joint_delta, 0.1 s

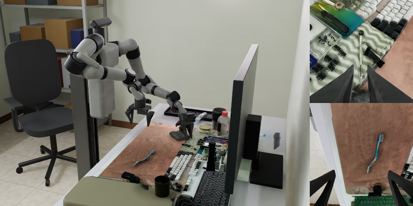R joints -55 73 -76 -141 -7 58 -58, 301 -184 173, -1 -2 -100, 100 1 -1, 89. L joints -8 23 -30 -101 2 41 -28, 507 21 39, 43 -56 -71, -79 -62 1, 23. Camera 936 -1643 863, -33 88 -34, 93 35 0

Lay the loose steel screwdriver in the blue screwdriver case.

L500489500512494497504494
